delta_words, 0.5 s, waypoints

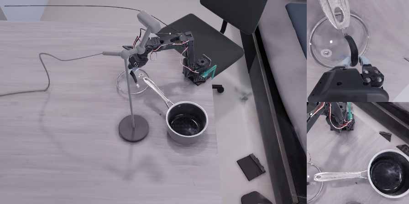R -95 836 751, -46 89 -8, -76 -44 -48, 13. Camera 930, 0 81 58, 100 0 0

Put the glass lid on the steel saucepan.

R right 24 up 100 away 43 cw 9 tipleft 3 close 13
